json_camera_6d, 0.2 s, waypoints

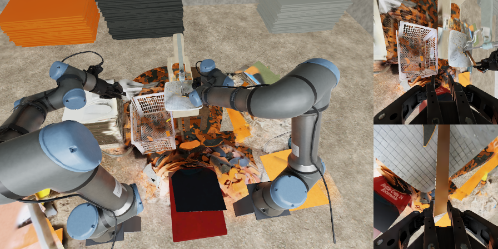R 139 -130 1139, 12 52 84, 59 -72 36, 31. L -343 -154 947, 49 17 86, 84 -37 -40, 31. Camera 934, 0 -50 -86
{"right": {"position": [0.139, -0.130, 1.139], "rotation": [-0.796, -0.459, 0.395, 0.594, -0.719, 0.361], "gripper": 0.031}, "left": {"position": [-0.343, -0.154, 0.947], "rotation": [-0.251, -0.914, 0.318, 0.837, -0.370, -0.403], "gripper": 0.031}}

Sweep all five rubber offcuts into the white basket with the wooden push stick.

{"right": {"position": [0.119, -0.117, 1.132], "rotation": [-0.795, -0.461, 0.395, 0.596, -0.717, 0.362], "gripper": 0.000}, "left": {"position": [-0.343, -0.154, 0.947], "rotation": [-0.248, -0.916, 0.316, 0.839, -0.365, -0.403], "gripper": 0.031}}
